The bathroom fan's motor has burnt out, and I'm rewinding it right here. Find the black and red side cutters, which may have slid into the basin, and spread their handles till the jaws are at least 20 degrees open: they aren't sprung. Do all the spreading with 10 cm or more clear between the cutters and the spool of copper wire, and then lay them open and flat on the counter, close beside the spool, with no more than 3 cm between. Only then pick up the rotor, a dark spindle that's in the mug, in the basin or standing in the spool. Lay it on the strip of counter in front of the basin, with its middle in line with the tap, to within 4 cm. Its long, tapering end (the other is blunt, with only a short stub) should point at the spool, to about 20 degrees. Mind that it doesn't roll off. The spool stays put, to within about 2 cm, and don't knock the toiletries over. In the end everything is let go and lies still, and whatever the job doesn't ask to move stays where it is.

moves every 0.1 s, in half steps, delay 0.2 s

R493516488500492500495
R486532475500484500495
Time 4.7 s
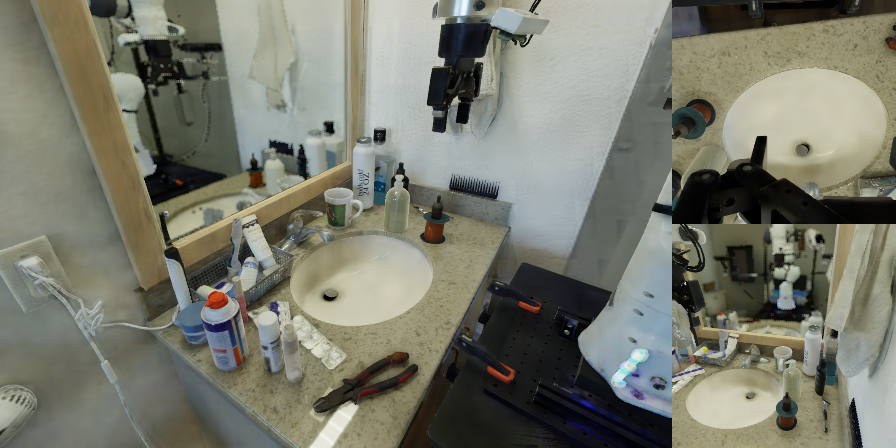C529 R550539402500600500433500426088e641459325

R473566448500468500486
R461596429501456502490
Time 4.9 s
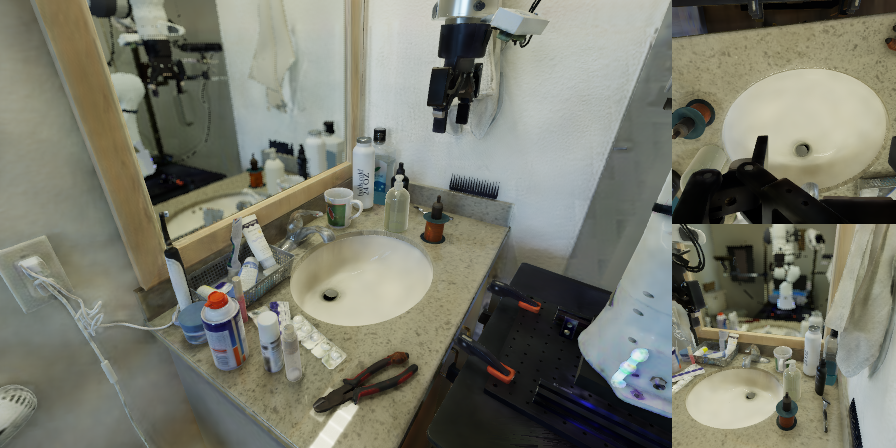C529 R550539402501600499434500425085e641459325

R452622407501446502479
R448636396500440504488
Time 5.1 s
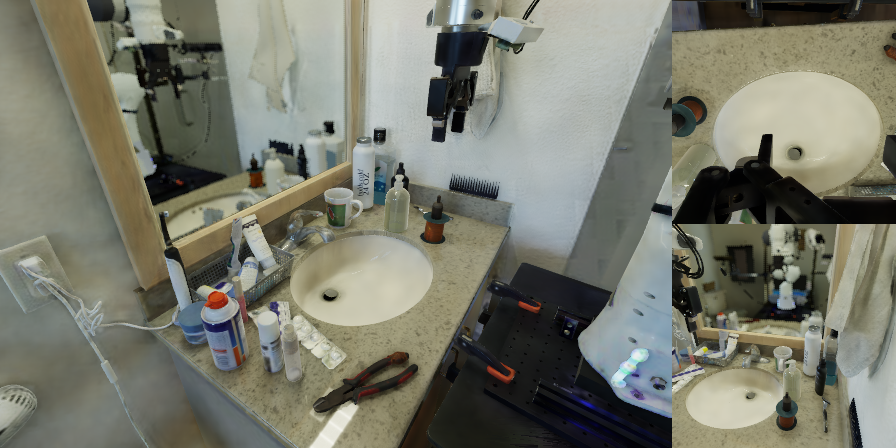C529 R548544399501600500440501420076e641459326

R446642390500436504477
R446642390499434503486
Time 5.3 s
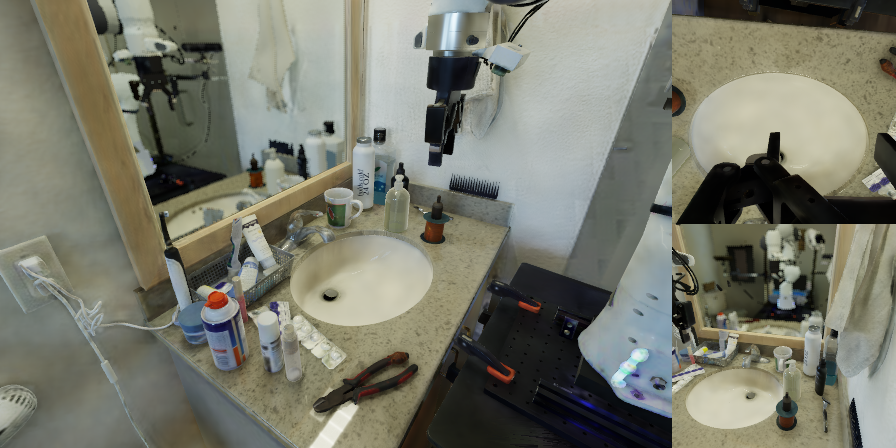C529 R544552392502600500452501412066e641459328

R446642390497434503475
R446640390497434503484
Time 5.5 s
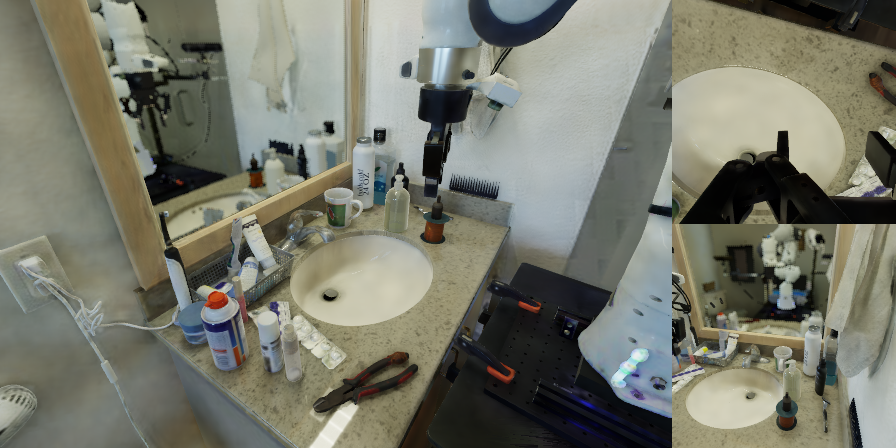C529 R540563384501600501467502406055e639458330

R444642391497434503475
R445642393496434501481
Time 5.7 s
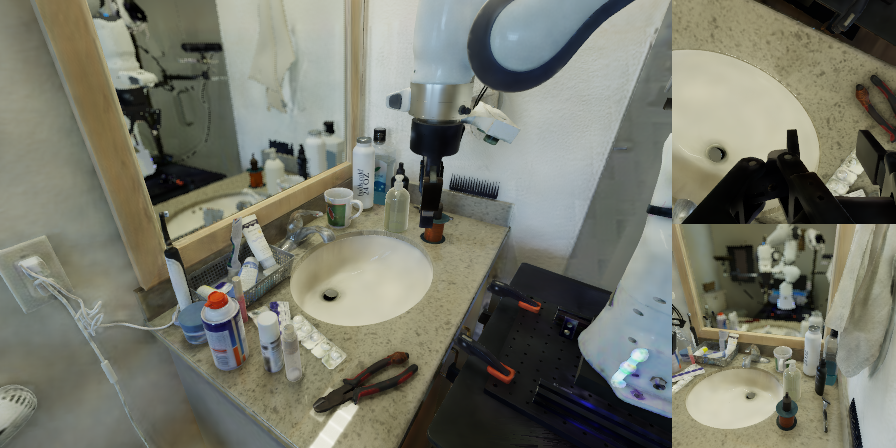C529 R536573376501600502483502401044e635456333

R443644394496436500478
R443646394496436500487
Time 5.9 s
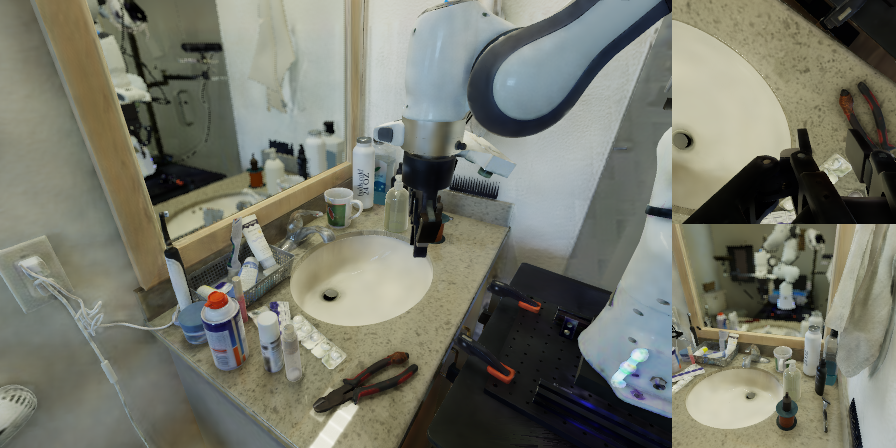C529 R531586366500600502505502400023e626455338

R448644407496444500481
R451640420497450499490
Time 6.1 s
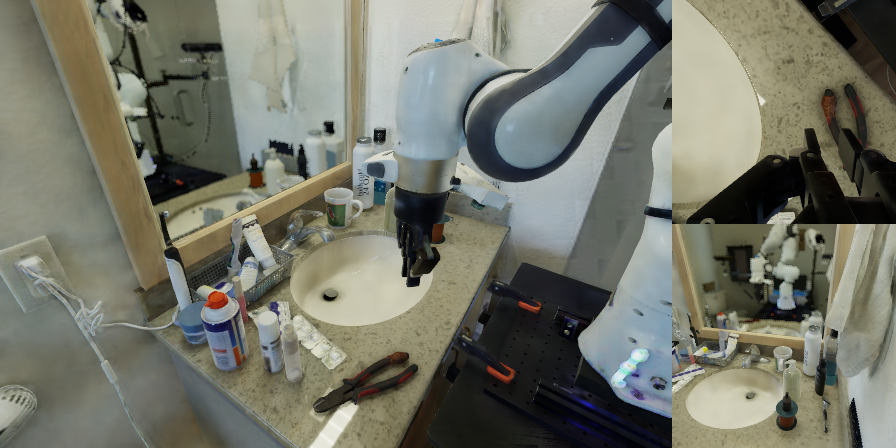C529 R528594359499600502517502402017e618454340

R460626447499462498490
R466616464499472498500
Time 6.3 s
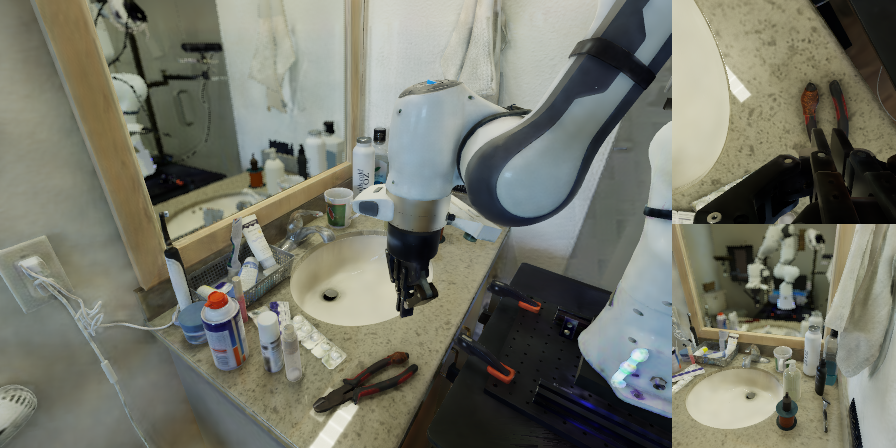C529 R525604352499600501531501405007e606455343

R475590480498484501500
R481568490498494501500
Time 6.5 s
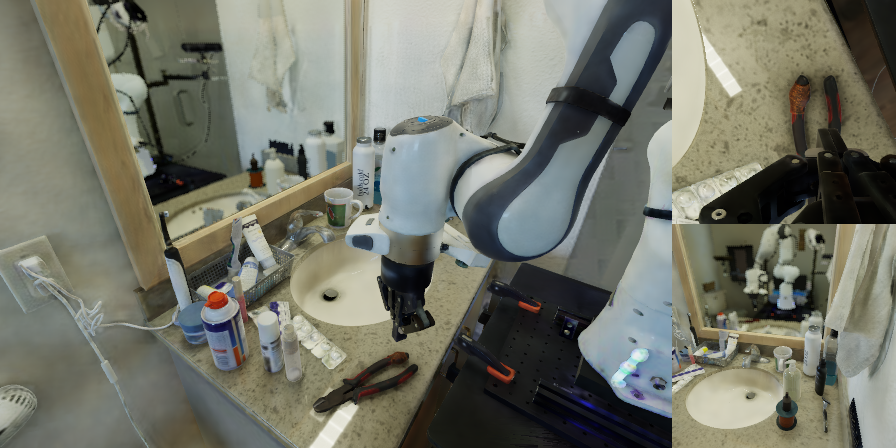C529 R523615347500600501542501409000e592459347

R484538498
R487516501
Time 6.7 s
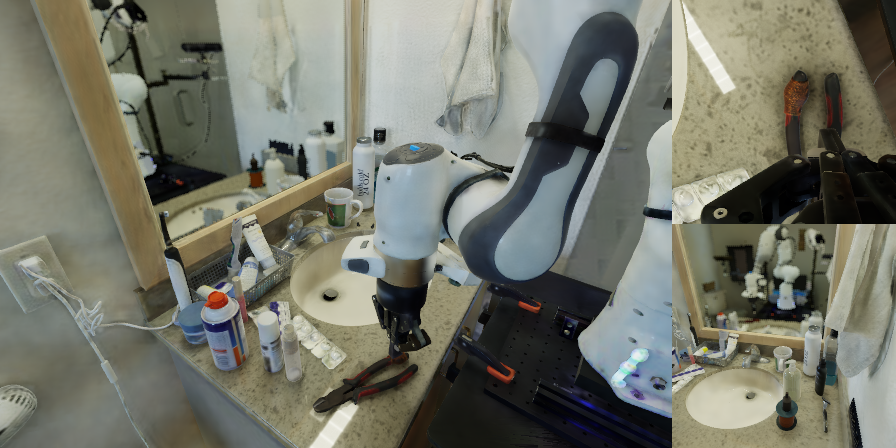C529 R522620346500600500545500410000e586461348

R490502502
R492498501
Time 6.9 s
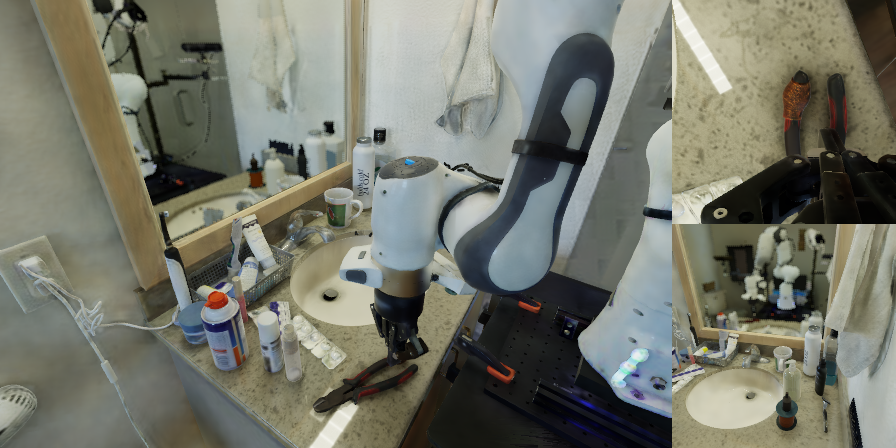C529 R522623346501600499545499411000e582463350

R494496502
R496496501
